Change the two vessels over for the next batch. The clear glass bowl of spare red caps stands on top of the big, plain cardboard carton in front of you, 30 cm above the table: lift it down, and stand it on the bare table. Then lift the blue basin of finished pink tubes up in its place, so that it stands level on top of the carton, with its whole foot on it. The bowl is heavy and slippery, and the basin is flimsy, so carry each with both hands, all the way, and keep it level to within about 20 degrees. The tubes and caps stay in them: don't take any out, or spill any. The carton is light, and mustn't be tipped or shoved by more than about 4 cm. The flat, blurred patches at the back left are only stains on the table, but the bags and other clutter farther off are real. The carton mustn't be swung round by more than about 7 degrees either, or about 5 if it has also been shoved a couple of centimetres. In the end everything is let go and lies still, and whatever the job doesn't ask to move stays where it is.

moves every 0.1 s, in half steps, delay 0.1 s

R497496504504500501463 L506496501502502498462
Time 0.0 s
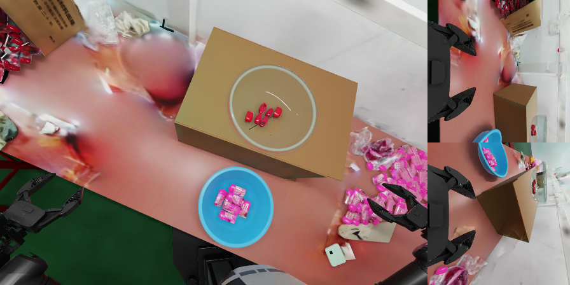C576 R685667243452557567581500558092e652650148 L412669252535556575591500458093e454649151

R492492509508500501463 L510492504505504497462
R483480519517498505468e494498485 L523484508511508494468
R475468528527498506485e493498481 L535476512516512490485e501500492
R465466529529496509500 L546466516521514485500e503500492
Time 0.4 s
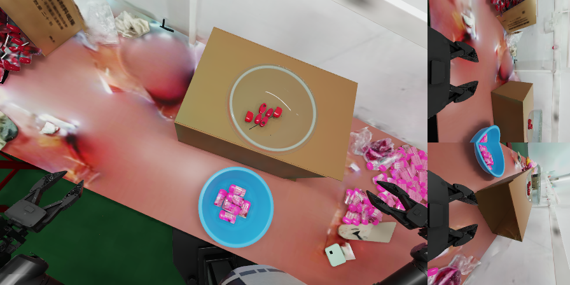C576 R682662248450546573581494559056e650651148 L417665254542548577588499452055e455650152

R456460533532496513500 L552464515521516485500
R450450536531494519500e483512505 L562458518525516482500
R444446533529490523500e492504499 L567452523528514478500
R444454523522488526500 L567452525528510476500e525516506
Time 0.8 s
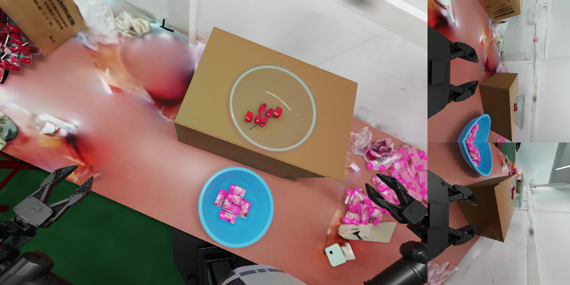C576 R672652254442522578578491561056e646653148 L429656258556528578582497443055e458652153

R444454519518488529500 L565450525528510476500e524514504
R442448523513490534500e493504505 L565454523520508477500
R441444529506492535500e496502499 L568448531518504475500
R442448535498496536500 L569440539516502474500
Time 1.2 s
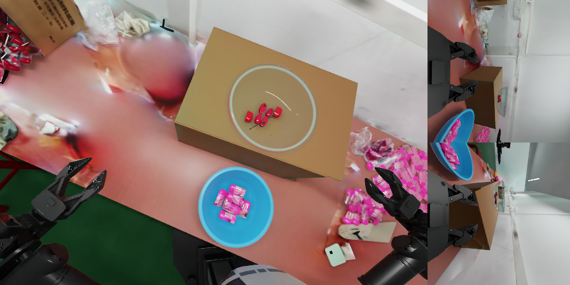C576 R660642259434500575575504566056e643655151 L443645263562504578578493438055e464656155

R445444542496500536500 L564442543510498473500
R443438550496502536500 L565438549508494475500e538516518
R442432558495502534500e489510529 L570432554508494475500e537514520
R440428557489502529500e503504533 L569434552499496480500
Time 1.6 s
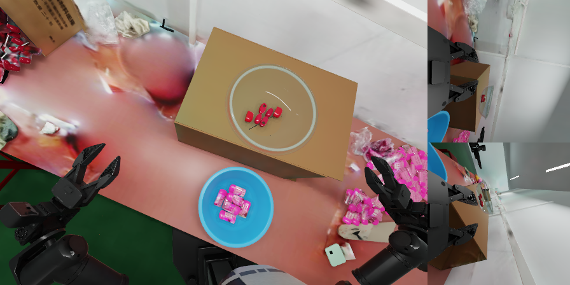C576 R649630270438485577572528563056e641657156 L455633274558487580578481440055e472659161

R443430552484500524500 L561430548495496483500
R450440547485500516500 L556436543494496489500
R456448544487502508500 L552450541491496491500e503498533
R469466531489502502500 L542470529493498495500e495498517
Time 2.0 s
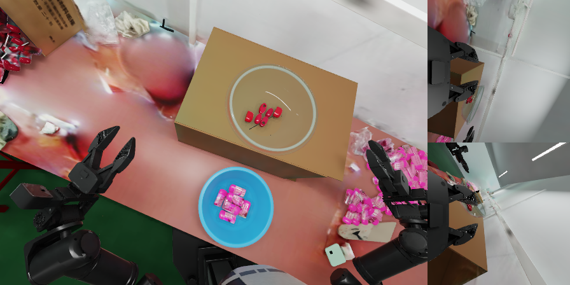C576 R639620280441488580568546557056e641658164 L466622283553486584578469445055e476661168

R478478521496500499500 L532486517494500499500
R485490518494500497500e518492511 L526492516496498497500
R483492518494500497500e525490508 L526490516496498497500
R483496516492500497500 L528494517494500497500e495498505
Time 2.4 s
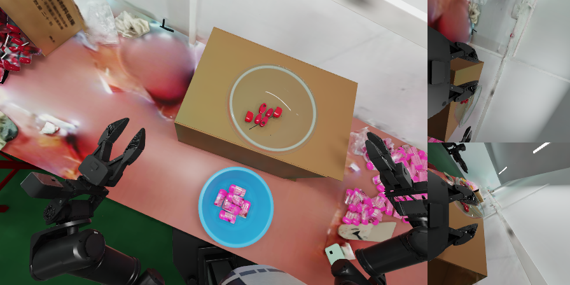C576 R636616284442491581569547555056e642657170 L471620287552489585578466448055e476660170

R481498515492498499500 L526490516496498497500e491498503
R485492516494498497500 L524498514494498499500
R485494516494500497500e523488510 L526498512494500499500
R485494516494500497500e528486504 L528494515494500499500
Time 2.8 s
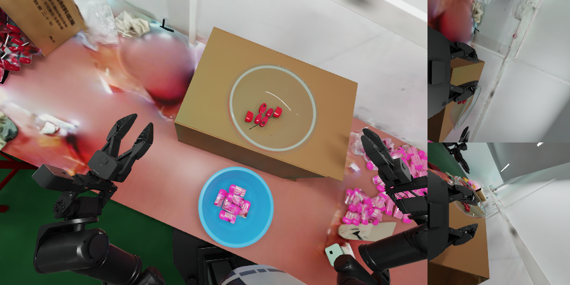C576 R632616287441497581570549553056e645656174 L476620290550492586578462451055e476660172

R486502514490500496500 L528494515494498497500
R486502514491500494500 L528492515496498497500e497498508
R488492514e523486510 L524492512496500497500e486496500
R488494514494498497500e530482503 L522500512494500501500
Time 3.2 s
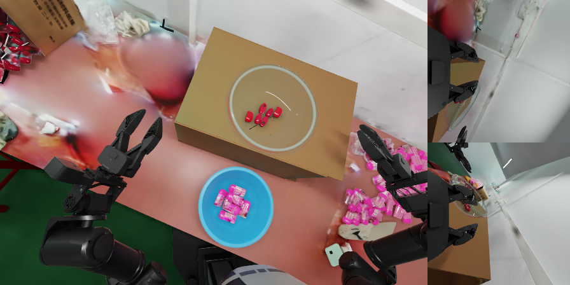C576 R629615290442503581571550550056e648654177 L481618293549494587578459453055e478660175

R488508512488498496500 L524504514492498501500
R486502514491500494500 L528494515494498499500
R486496514493500495500e527480508 L528492515494498497500e494496509
R486494514494500497500e536474500 L528492513494498497500e487496504
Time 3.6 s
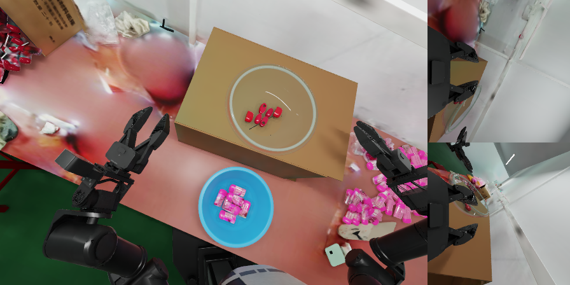C576 R627616293442509581573550547056e653651180 L486618296548498588579456457055e478659178

R492506509492500497500 L519504509
R489508508492500497500 L521502509496500501500
R488500512493500495500 L524500514494498501500
R484498512491500494500e538468504 L528494513494498501500e492494511
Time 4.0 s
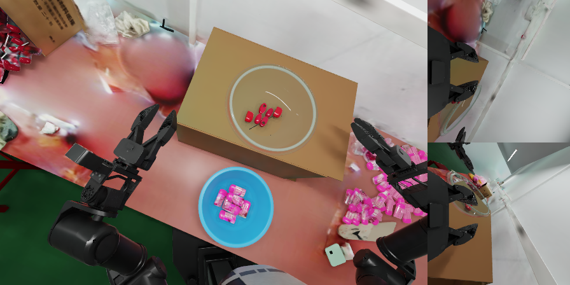C576 R624616295442516580574551543056e658647181 L490619299546503589580454461055e477659180

R486496514491500494500e545464499 L531492511494498501500e485494506
R488510510489500494500 L522502512494498501500
R488506510491500494500 L526502512494498501500
R488500512491502494500 L528500513493498503500
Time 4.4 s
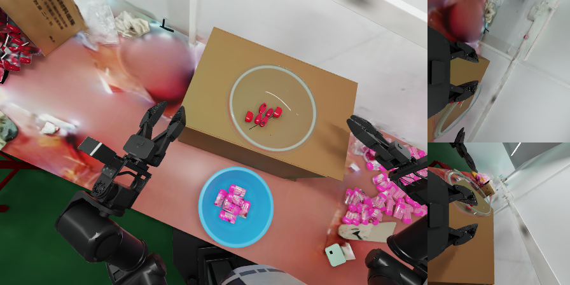C576 R622616298444523579577551540056e664641183 L495619301543508590581453465055e477658183

R486500512491502494500e526468512 L531494511493498503500e488492512
R486498512491502494500e529466511 L531494511494498501500e478490509
R491504509493502495500 L519504509
R491502509493502495500 L521502509495500503500
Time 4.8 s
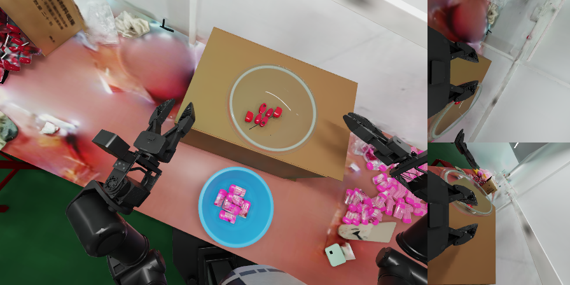C576 R619616299446530579579550535056e668636186 L500618303542512590582452468055e477657186

R489500508491502494500 L523498510493496503500
R488498510489502494500 L533496509492498501500e485490516
R488500510489504494500 L533496511492498501500e472486510
R493500507492502497500 L519506509493498505500
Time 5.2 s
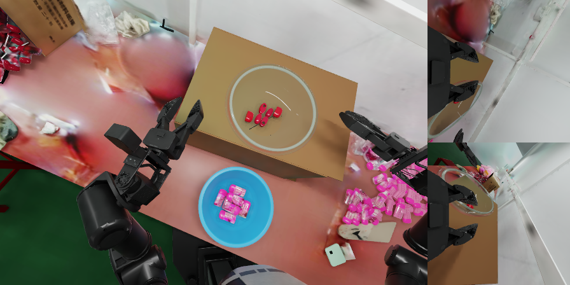C576 R617616302450539577582549529056e671631189 L505618305539518590584452474055e477655190

R491502505492502499500 L523500506495500503500
R493502507490506498500 L525500506494498501500e486490510
R489500506488504496500 L533498507492498499500e484488512
R489502506488504496500 L531506507489496502500
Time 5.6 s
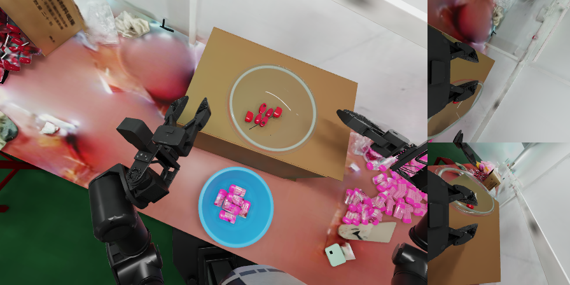C576 R615617302452545576583550523056e673626192 L510618306537523590584451477055e475653192

R493500505490504496500 L527500506492498501500
R493502503488504498500 L528496504494498499500e495490515
R495502505488506498500 L525500506492496501500e488488512
R493502505490506496500 L528504504491498503500
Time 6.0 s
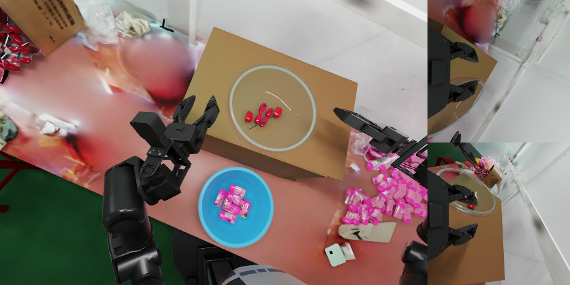C576 R614617303456552573585550516056e674622195 L515619307534528589585450483055e475651195

R493502503490504498500 L524500504494498501500
R493502503492504499500 L522498504494498499500
R497502504492506497500 L522498504494498499500e490488513
R496502501492504499500 L517498505e482488509
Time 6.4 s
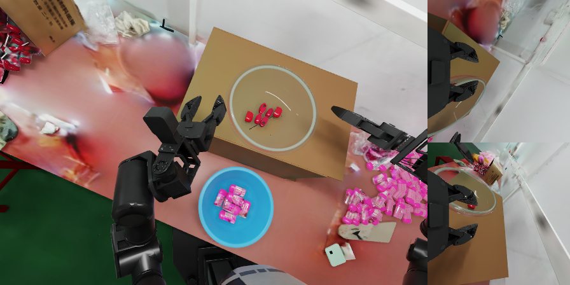C576 R613618304459557571586550509056e675619198 L520618308533532589585449487055e475650198

R496498501 L510502504
R500500502496502499500 L508502501496498501500
R500502502494504499500 L508500501
R500500502494504497500 L516498503496500499500e491490509
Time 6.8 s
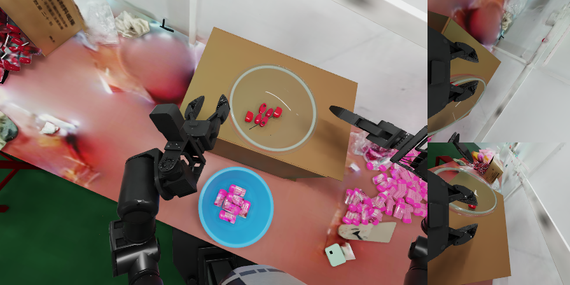C576 R612618304460559570586550507056e675617199 L521619308532535588586450489055e474648200

R498500502 L512500502e487488508
R500500502496502499500 L508502501496498501500
R500502500494504499500 L510502502
R498500500496504499500 L512498502498498500500
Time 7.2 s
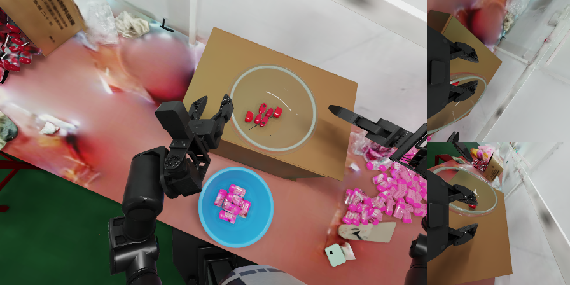C576 R612619304463563569587549502056e674616201 L523619309531537588586449491055e473647201

R498500502496504499500 L510500502496498499500e491490509
R498500500494502499500 L512500502e487488508
R496500499 L508502503498500502500
R498500502496504499500 L508502501496498501500
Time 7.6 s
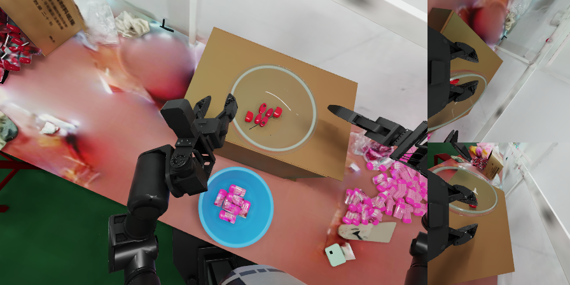C576 R611619304465565567588548500056e674615203 L526619309530539587586449493055e473646203

R498502502494504499500 L508498501
R496500501 L514498502496500499500
R500500502498502500500e506484499 L508500501e489490506
Re509486497 L504498501e486492502
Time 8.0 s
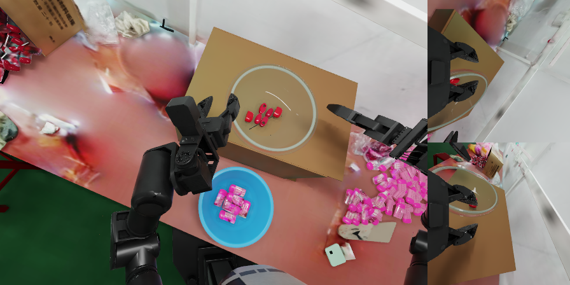C576 R611620305466567566588548496056e673615204 L527619309529541586586448496055e473645204

hold
hold
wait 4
R496506501 L504506503
R491512505 L507512505
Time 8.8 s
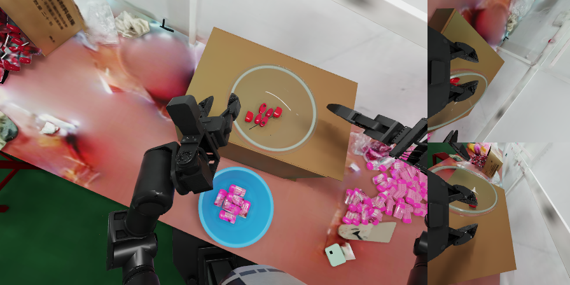C576 R611619305467567566588548496056e674614204 L527619309529541586586449495055e472644204

R491518505 L509516508
R491522505 L511520508
R491522505 L509520506
R489520504 L509522506e493500495
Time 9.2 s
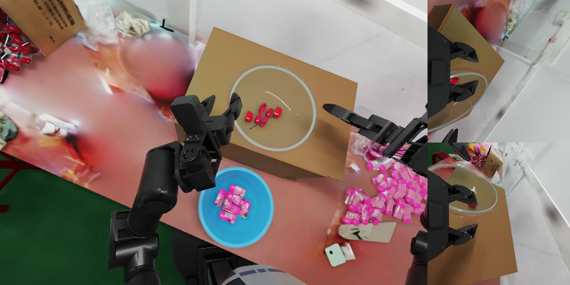C576 R609623306467567566588548496056e673615204 L529621311529541587586449495055e473645204

R491518505 L507518505e490498496
R493518505498500498500 L505520505
R493520505e497500504 L507518507
R493518507 L507522507
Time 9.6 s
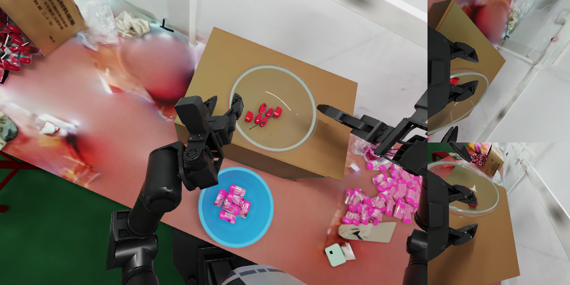C576 R607626306467568566588547496056e672617205 L531624312529541587586449495055e472645204

R493518507 L509522506498500502500
R493516507 L509520506
R493518505 L509518506
R495518505 L507516505
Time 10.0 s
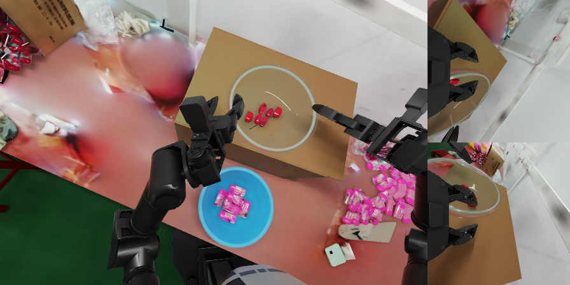C576 R605629308467567566588547496056e671617205 L532627313529541586586450495055e473646203

R495514503 L506514503
R497512504 L506512503e492498499
R497514504 L506512503e492496499
R497514504498500498500 L503514505
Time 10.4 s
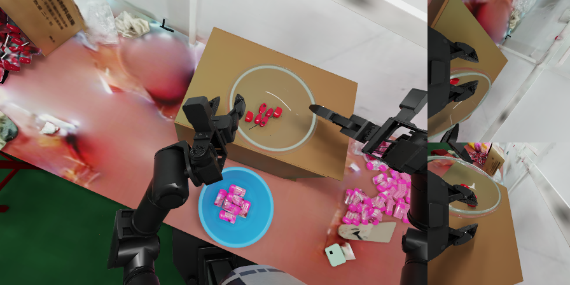C576 R604630308467567566588547496056e671618205 L534629314529541586586449495055e473646203

R497514504 L501512504
R497510504 L501512504
R497510504 L503512505
R497512504 L504514503
